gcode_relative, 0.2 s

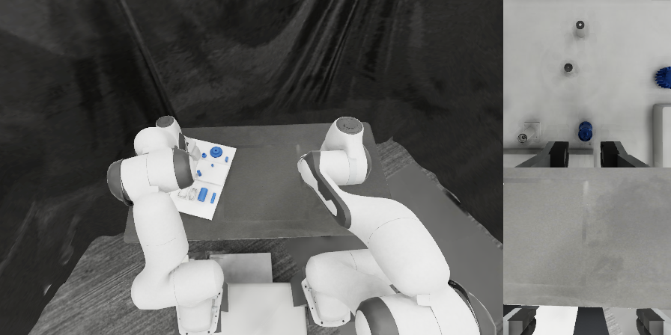R 334 -243 317, 2 1 -100, -1 -100 -1, 78. L 594 332 49, 0 0 -100, -33 -94 0, 24. Camera -95 38 1197, 47 -3 -88, -7 -100 -1

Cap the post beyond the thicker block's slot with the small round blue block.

T1 G91 G1 X0.0 Y0.0 Z0.0 A0.0 B0.0 C0.0 S78.0
T2 G91 G1 X0.6 Y-0.6 Z-7.0 A0.3 B-0.1 C-0.1 S32.5
